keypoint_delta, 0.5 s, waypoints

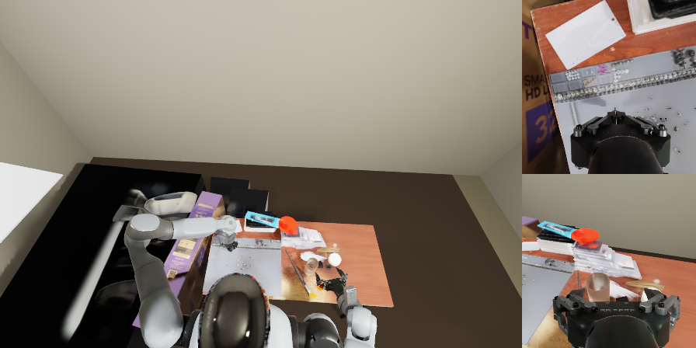R 318 1168 345, -17 58 80, 98 0 21, 102. L -155 1304 485, 0 100 -1, 97 0 -24, 3. Camera 1337, 1 79 62, 100 -1 0

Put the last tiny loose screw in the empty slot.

L469505559496499505504499499
